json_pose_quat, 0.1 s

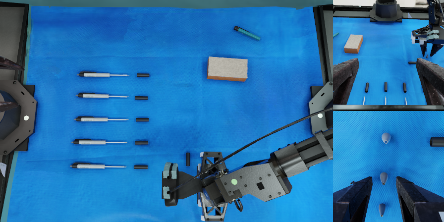R -177 -83 15, -1 8 -100, 100 -1 -1, 26. L -5 286 289, -2 -100 -6, -100 1 4, 63. Camera -167 20 769, 24 -1 -97, 0 -100 1
{"right": {"position": [-0.177, -0.083, 0.015], "rotation": [0.032, -0.710, -0.703, -0.025], "gripper": 0.026}, "left": {"position": [-0.005, 0.286, 0.289], "rotation": [0.498, 0.520, -0.509, 0.471], "gripper": 0.063}}

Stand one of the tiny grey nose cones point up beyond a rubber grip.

{"right": {"position": [-0.176, -0.083, 0.013], "rotation": [0.027, -0.710, -0.703, -0.024], "gripper": 0.028}, "left": {"rotation": [0.497, 0.520, -0.510, 0.472]}}
